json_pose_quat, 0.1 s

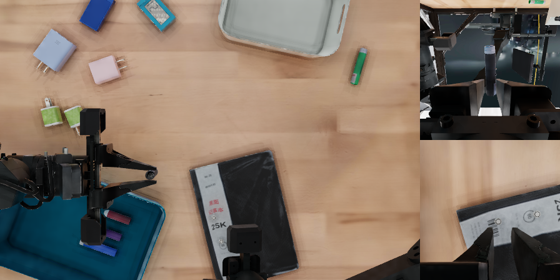R -248 -44 55, 1 23 -97, 100 -1 1, 16. L -74 78 170, -1 -100 -3, 100 -1 0, 14. Camera 4 -3 858, -4 -1 -100, -1 -100 1
{"right": {"position": [-0.248, -0.044, 0.055], "rotation": [0.080, -0.706, -0.698, -0.086], "gripper": 0.016}, "left": {"position": [-0.074, 0.078, 0.170], "rotation": [0.491, 0.510, 0.503, -0.496], "gripper": 0.014}}

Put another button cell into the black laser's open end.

{"right": {"position": [-0.250, -0.044, 0.049], "rotation": [0.078, -0.707, -0.698, -0.084]}, "left": {"rotation": [0.490, 0.510, 0.503, -0.497], "gripper": 0.000}}
